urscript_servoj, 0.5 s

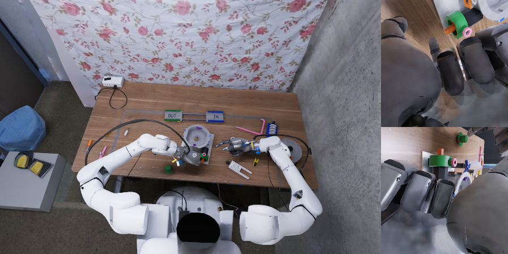R joints -41 -62 -27 -95 42 -19 57, 431 -149 145, -58 81 -14, -53 -24 81, 94, tips -72 -111 227, -73 -228 226, -21 -142 134, -1 -145 130, 17 -145 120. L joints 18 55 53 -122 46 -43 -32, 357 27 106, 34 16 -93, 24 -97 -8, 41, tips -79 142 217, -79 194 217, -35 150 115, -15 151 116, 7 157 113. Camera -93 26 1264, 51 0 -86, 5 -100 2
servoj([-0.7184, -1.0875, -0.4708, -1.6614, 0.7367, -0.3346, 0.9871]) # right
rq_move(0) # right
set_thumb([-0.072, -0.111, 0.227]) # right
set_index([-0.073, -0.228, 0.226]) # right
set_middle([-0.021, -0.142, 0.134]) # right
set_ring([-0.001, -0.145, 0.130]) # right
set_little([0.017, -0.145, 0.120]) # right
servoj([0.3128, 0.9569, 0.9298, -2.1321, 0.8034, -0.7589, -0.5643]) # left
rq_move(145) # left
set_thumb([-0.079, 0.142, 0.217]) # left
set_index([-0.079, 0.194, 0.217]) # left
set_middle([-0.035, 0.150, 0.115]) # left
set_ring([-0.015, 0.151, 0.116]) # left
set_little([0.007, 0.157, 0.113]) # left

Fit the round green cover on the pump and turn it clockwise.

servoj([0.5299, 1.2607, 0.7816, -2.1763, 0.6347, -0.6178, -0.2816]) # left
rq_move(139) # left
set_thumb([-0.079, 0.143, 0.217]) # left
set_index([-0.079, 0.193, 0.217]) # left
